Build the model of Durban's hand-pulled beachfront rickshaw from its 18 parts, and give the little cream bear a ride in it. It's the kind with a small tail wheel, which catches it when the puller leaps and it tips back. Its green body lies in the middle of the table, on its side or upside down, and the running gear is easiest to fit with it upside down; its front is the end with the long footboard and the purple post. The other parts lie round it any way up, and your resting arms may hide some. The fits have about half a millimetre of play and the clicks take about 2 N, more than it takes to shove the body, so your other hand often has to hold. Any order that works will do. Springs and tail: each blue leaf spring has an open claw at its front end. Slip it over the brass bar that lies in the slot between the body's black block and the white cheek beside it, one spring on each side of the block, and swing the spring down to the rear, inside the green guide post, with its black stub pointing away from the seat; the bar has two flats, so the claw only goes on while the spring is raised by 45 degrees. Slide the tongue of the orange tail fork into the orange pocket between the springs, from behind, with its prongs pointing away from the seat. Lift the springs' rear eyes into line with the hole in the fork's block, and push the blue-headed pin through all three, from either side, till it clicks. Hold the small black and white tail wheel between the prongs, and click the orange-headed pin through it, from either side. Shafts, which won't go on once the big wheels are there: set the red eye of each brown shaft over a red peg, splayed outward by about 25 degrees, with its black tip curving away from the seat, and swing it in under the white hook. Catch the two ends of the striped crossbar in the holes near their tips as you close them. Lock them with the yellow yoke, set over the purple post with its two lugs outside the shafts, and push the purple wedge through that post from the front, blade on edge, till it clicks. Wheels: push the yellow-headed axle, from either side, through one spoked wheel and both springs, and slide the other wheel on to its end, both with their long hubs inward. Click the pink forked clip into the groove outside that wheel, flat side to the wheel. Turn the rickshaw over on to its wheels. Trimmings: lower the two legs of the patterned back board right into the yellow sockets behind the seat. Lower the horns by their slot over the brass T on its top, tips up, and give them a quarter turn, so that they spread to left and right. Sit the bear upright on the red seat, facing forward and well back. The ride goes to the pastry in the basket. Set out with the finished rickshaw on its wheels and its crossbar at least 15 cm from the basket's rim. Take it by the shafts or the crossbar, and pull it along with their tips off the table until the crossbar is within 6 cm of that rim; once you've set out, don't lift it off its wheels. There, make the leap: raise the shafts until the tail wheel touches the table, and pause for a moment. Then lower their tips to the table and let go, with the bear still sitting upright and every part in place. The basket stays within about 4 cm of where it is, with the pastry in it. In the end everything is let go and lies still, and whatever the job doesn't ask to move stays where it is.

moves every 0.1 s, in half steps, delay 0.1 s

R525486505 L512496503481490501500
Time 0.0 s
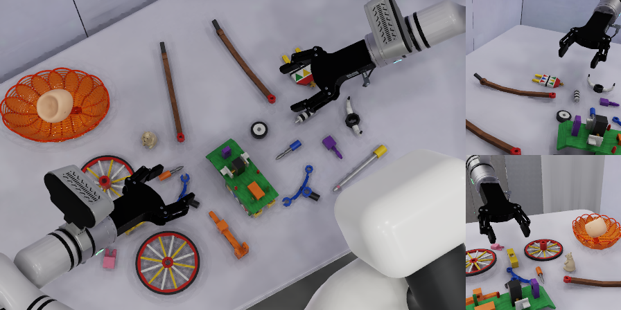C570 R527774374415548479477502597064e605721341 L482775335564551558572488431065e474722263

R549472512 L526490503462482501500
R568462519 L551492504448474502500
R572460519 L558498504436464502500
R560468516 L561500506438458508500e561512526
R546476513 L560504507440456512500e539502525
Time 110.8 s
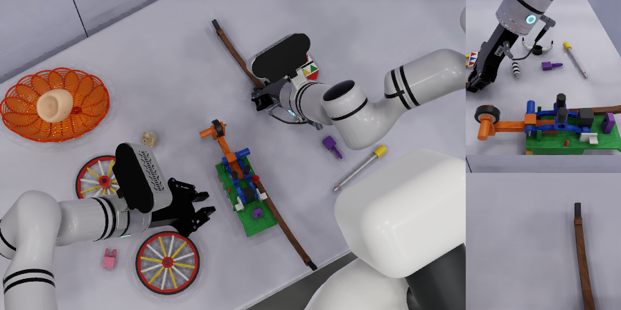C570 R518800387468582547583500556018e588704357 L495778328564571529541499409019e453704255

R500500500499500502482
R500500500500500500491
R502500501500500500492
R502500501500500500492
R500500500500500500492
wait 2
R500492500
R500484500
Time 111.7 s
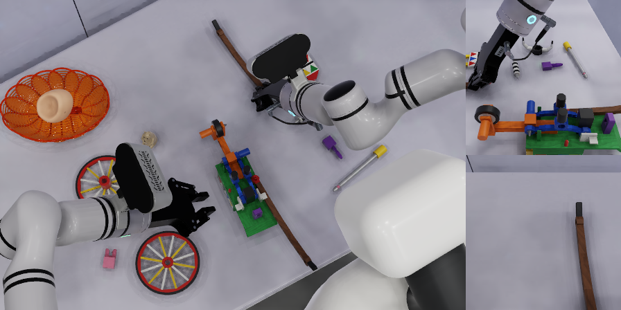C570 R518799386467582547583501556009e589703357 L495778328564571529541499409019e453704255

R501470503
R500458504
R501438498
R502426492
R505402475499498497492
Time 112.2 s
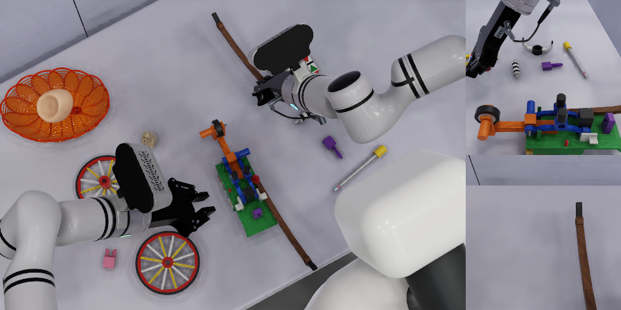C570 R518789385467582546582501557009e590698361 L495778328564571529541499409019e453704255

R509384464500494496492
R508386449495464481492e507426532
R513400443489436463492e505402531
R514416441484426463492
R510424439483422469492
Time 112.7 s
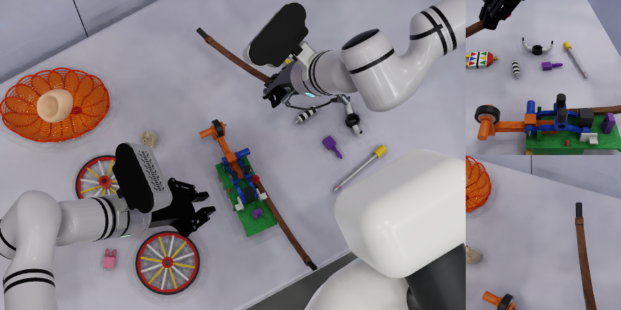C570 R520764372470590530558492581009e591681368 L495778328564571529541499409019e453704255

R511440437480420475492
R510448439479420481492
R510462434476420486492e502490501
R511472433475418490492e489512498
R514490427472418496492
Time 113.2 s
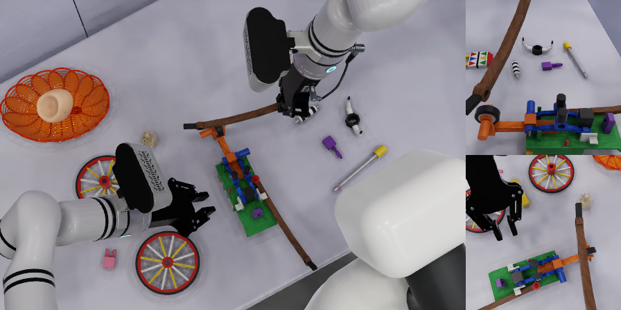C570 R523751356480598494481502598008e592667370 L495778328564571529541499409019e453704255

R515500426469418501492
R514516425468422507492
R514530420466424510492
R512556431478456506492
R510572443491490499492
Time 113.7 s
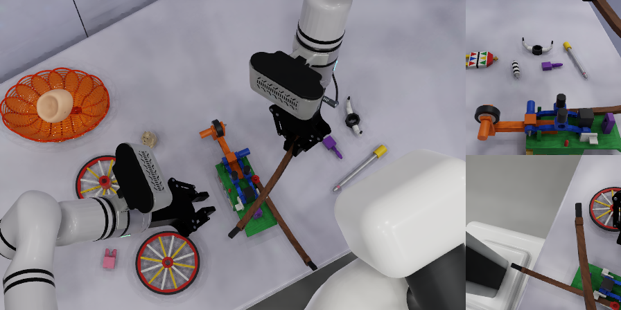C570 R526755339492592461421518559008e587676368 L495778328564571529541499409019e453704255

R507566465
R503552479
R499528490e502528492
R500510496e500518496
L519488490489488503500
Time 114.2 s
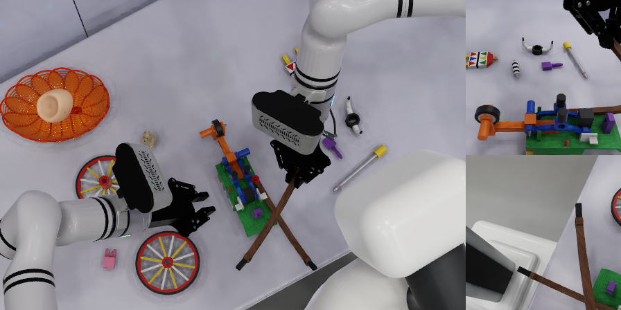C570 R528767332493591458420520557009e586685366 L495778328564571529541499409019e452704254

L539476481477478508500
L551470472472472516500
L530480480480478514500
L537474480482478515500
L523484484483478513500
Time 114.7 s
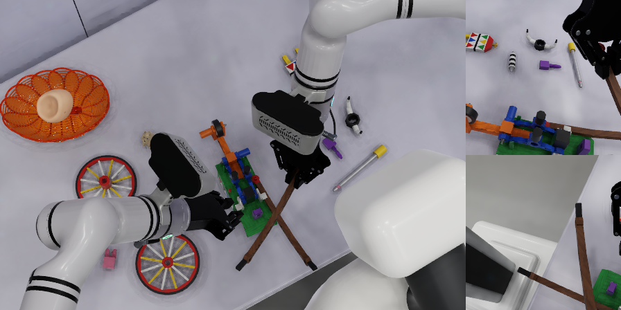C570 R528767332493591458420520557009e586686366 L505772323553581525561485422019e449698251

L541472482486482513500
L540474479478470515500
L543472481485480514500
L529480489490486513500
L515490495495492509500
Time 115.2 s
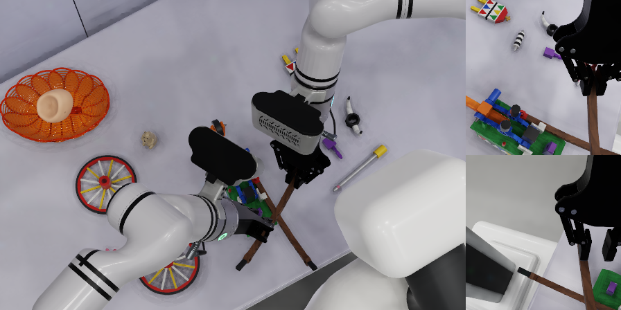C570 R528767332493591458420520557009e586686366 L515766318539590522579480442019e447692259

L505498499
Le504510498
Le502510497
hold
hold
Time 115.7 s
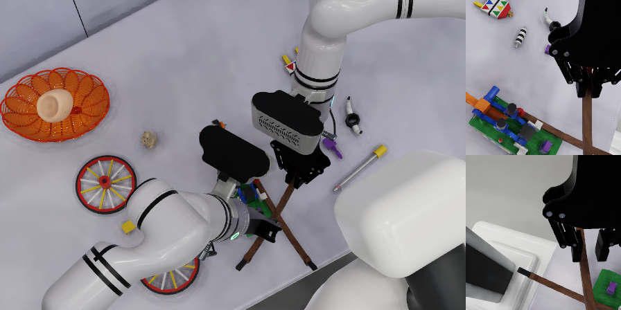C570 R528767332493591458420520557008e586686366 L516765318536591521580481443019e448693263

hold
L505518503
L512534507501500498500
L517536507
L515530506
L510518503
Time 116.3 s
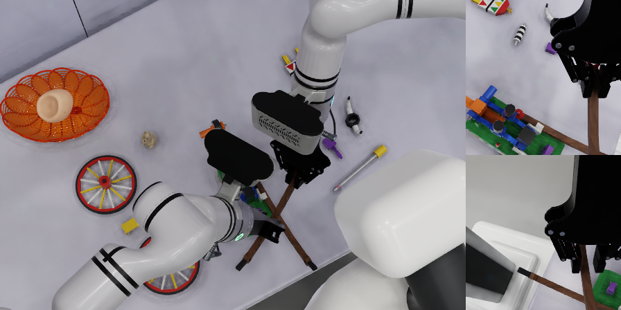C570 R528767332493591458420520557008e586686366 L518771319537591521580481443019e450697263

L503506502
L501502503
hold
hold
hold
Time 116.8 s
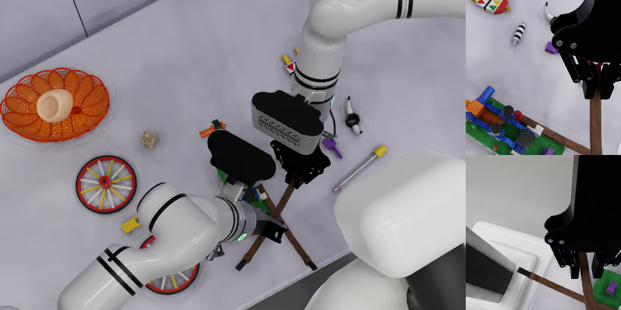C570 R528767332493591458420520557008e586686366 L519772319537591521580481443019e451698263

L500502500500500500481
L500502500500500500481
L500502500500500500490
L500500500500500500493
L500500500500500500493
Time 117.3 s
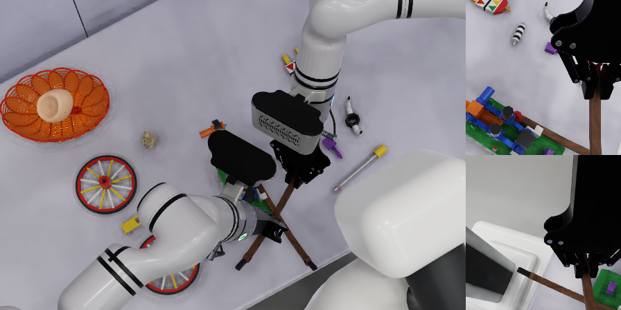C570 R528767332493591458420520557009e586686366 L519772319537590522580481443008e451698263

L500500500500500500493
R500500500500500500514
R500500500500500500510
R501488505500500500507
R503476511
R502458520
R502448524
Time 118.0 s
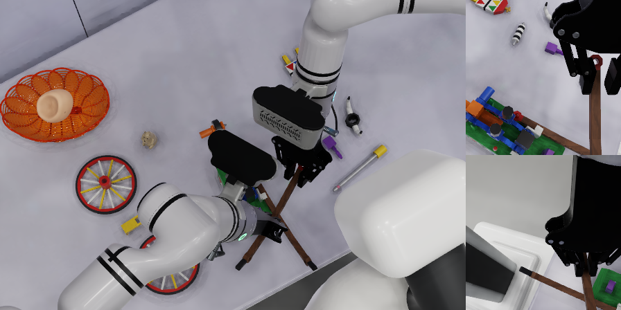C570 R528764333493590458420520557018e587685366 L519772319537590522580481443008e451698263

R501466519
R499488509
hold
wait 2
R486498508500514512500
R473498514499530522500
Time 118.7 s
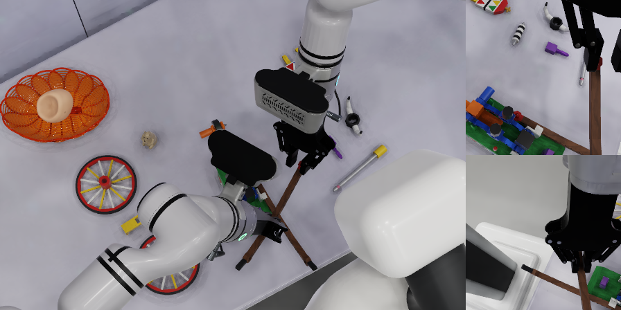C570 R528759336491590458421519558018e590682367 L519772319537590522580481443008e451698263

R462520529496548535508
R454542536492558542508
R460558533489554540500
R464564526487546534496
R474556513489532526495
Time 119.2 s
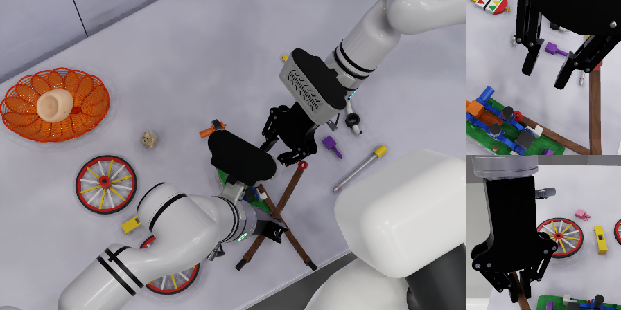C570 R517766342449579466447502585024e612695363 L519772319537590522580481443008e451698263

R482550508492522518500
R489526503494512510500
R498510499496506502500
R499500495 L502498504
R499500495
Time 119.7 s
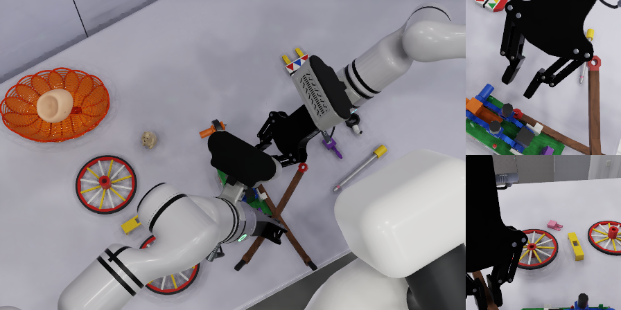C570 R514774344436571470459501591020e618705355 L519773319537591521580481443008e451698263

R500500496
R500500496
R500500496
R500500496
R500500496
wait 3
R517514514491490495500
R534526533483480490500
R536526542482484487500
R520510533486488492500 L497504489
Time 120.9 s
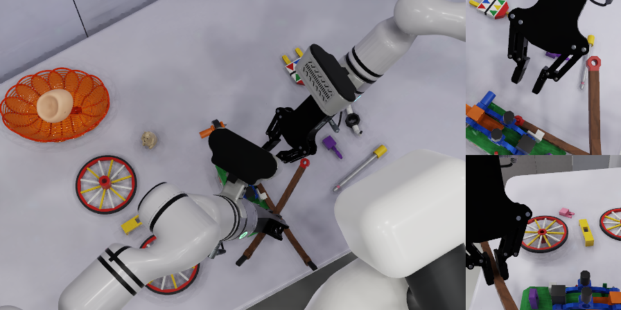C570 R520778348442571460451509587020e614705357 L519772320537590523580481443008e451698263

R508504518493494496500 L496504491
R498498511 L497504494
R497498505 L499502495
R499500509 L499502497
R499500509
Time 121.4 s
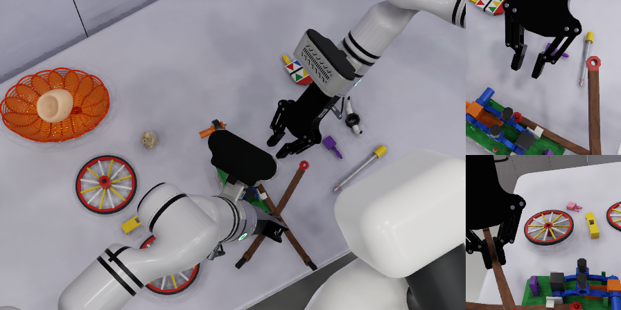C570 R521779350446570453447515584020e607704359 L519772319537590522580481443008e451698263

R499500509
R499500509
R500500507
R500500504
hold
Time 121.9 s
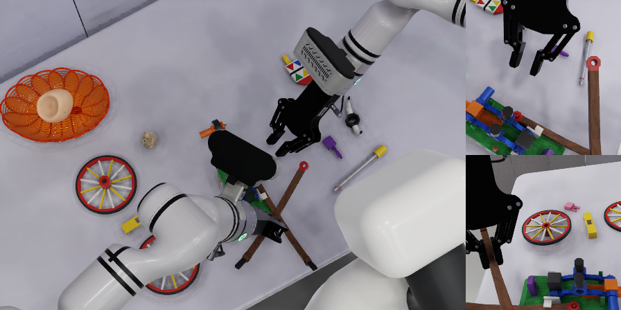C570 R521779350446570454448515584020e607704359 L519772319537590522580481443008e451697264

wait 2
L503472502
L509442505
L486432501490484510492
L460440489477468519492
L437482477470456529492
L426520469467448534492
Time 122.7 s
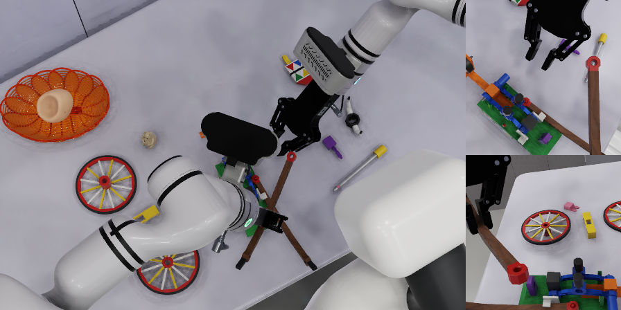C570 R521779351446571454448515584020e607704359 L515761317526595515591481462008e451690273

L425560466471450534492
L434580474476454533492
L467586485486474520492
L499580502497494505492
L513564505
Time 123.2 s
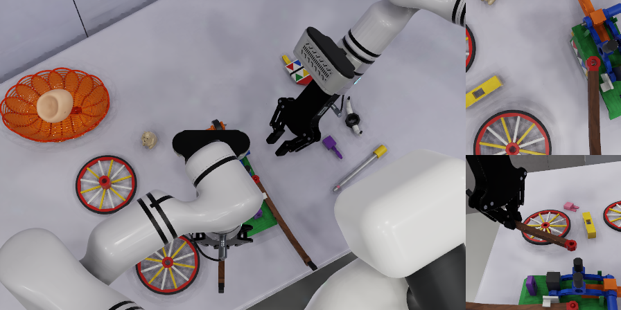C570 R521779351446571454448515584020e607704359 L500778311499600500600501500008e457692282

L510548503
L507524504
L503508502
L503502502
L503502502
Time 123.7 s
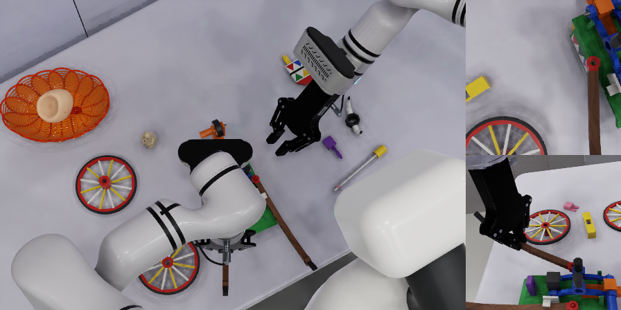C570 R521779351446571454448515584020e607704359 L501786312499600500600501500008e459697281

L503500502
hold
hold
hold
hold
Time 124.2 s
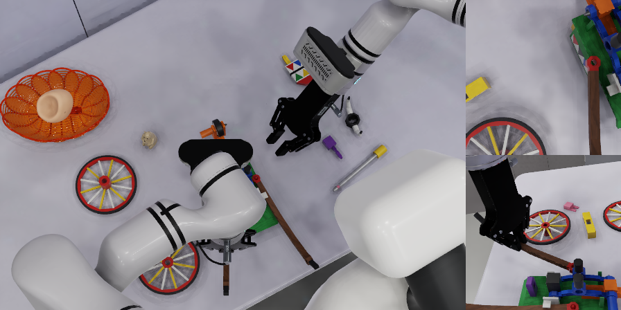C570 R521779351446571454448515584020e608704358 L501786312500600500600500500008e459698281

hold
R482496483507506504500
R462492466514514508500
R457490454515516511500
R458492462517518510500
R465506473510510506500
R474520480
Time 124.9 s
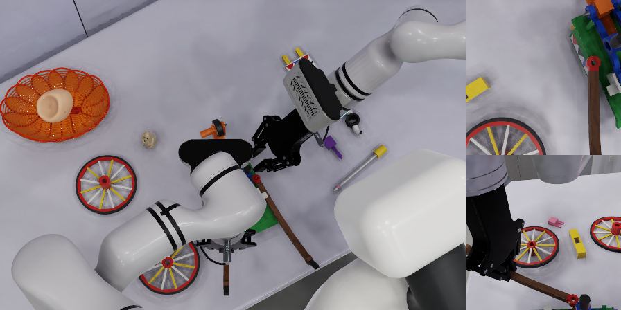C570 R512777343437571469459503591020e615706355 L501786312500600500600500500008e459698281

R486518492
R493504489
R497500494
R499500495
R499500495
R499502495
R499502495500498500480
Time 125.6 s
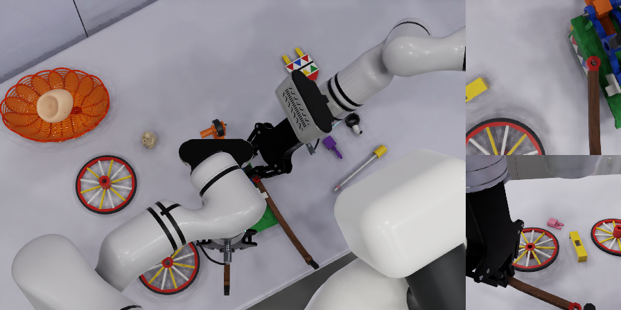C570 R509780342436571470459501591020e613708354 L501786312500600500600500500008e459698281

R499502497500500500480
R500500500500500500490
R500500500500500500491
R500500500500500500491
R500500500500500500491
hold
L505502503506500501493
L512504507513500501493
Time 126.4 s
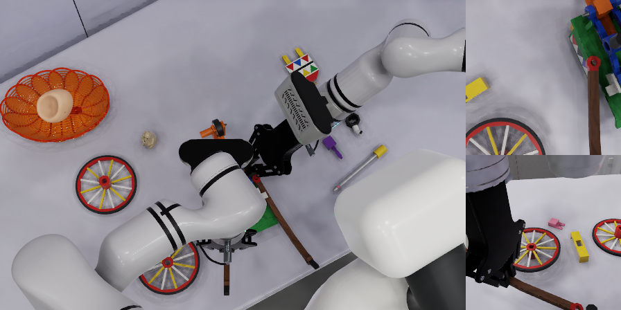C570 R509780341436571470459501591010e613708354 L501786312500600501600500500008e459698280

L510506503510500499493
L504508500
L500508500
L500508500
L500508500
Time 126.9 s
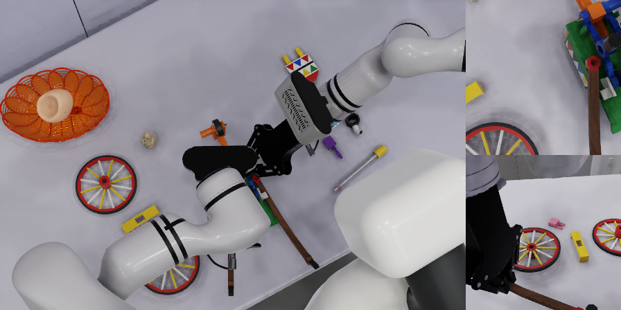C570 R509780341436571470459501591010e613708354 L503787313500600506600500500008e459699279

L500510500
L500510500
L500510500
L500510500
L500512500
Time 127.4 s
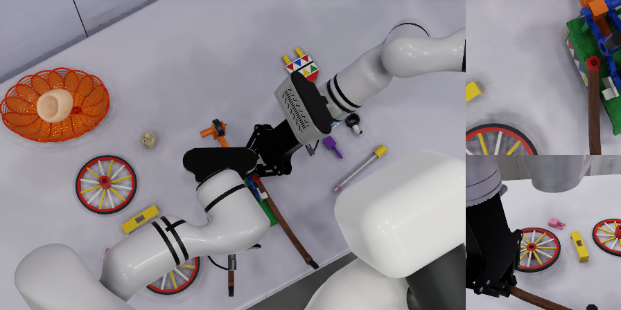C570 R509780341436571470459501591011e613708354 L503789313500600506600500500008e459700278

L500508500
hold
hold
hold
L506500501497494501508
L513500501497484501500
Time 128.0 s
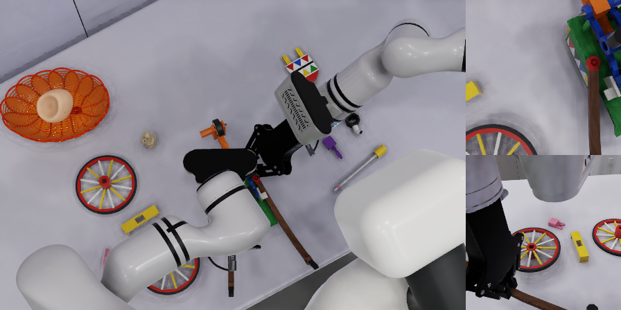C570 R509780341436571470459501591011e613708354 L503790313500600506600500500008e459701278

L515498502498482499500
L515498502500484500500
L515498502500482500500
L514498504499482502500
L514498504497484501500
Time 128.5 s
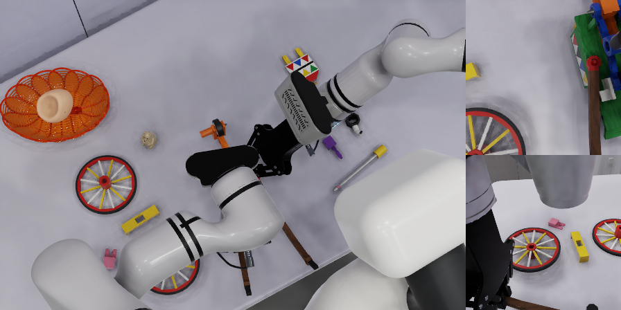C570 R509780341436571470459501591011e613708354 L507790313499600505598500518009e463703280

L511498504497488501500
L510496503498490499500
L510498503498488499500
L511498504500486500500
L510498503500488500500
